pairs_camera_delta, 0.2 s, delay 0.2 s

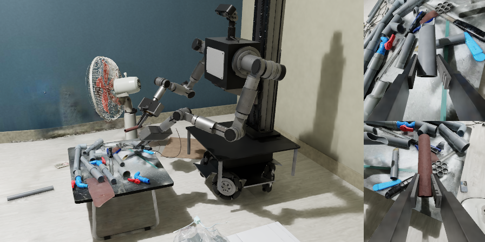R -256 26 2032, -53 83 -20, -68 -26 69, 17. L -220 132 1832, -65 51 56, 67 3 74, 26. Base. Camera 845, 0 -94 -34

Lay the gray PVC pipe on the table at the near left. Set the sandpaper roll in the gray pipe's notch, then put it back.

R: position x=+0 y=-4 z=-9 rotation rx=+0.0 ry=-1.0 rz=-0.4 grip=-17 | L: position x=-3 y=-8 z=-1 rotation rx=-0.8 ry=+0.6 rz=+1.4 grip=-26 | base forward=+0 left=+0 turn_left=+0.0
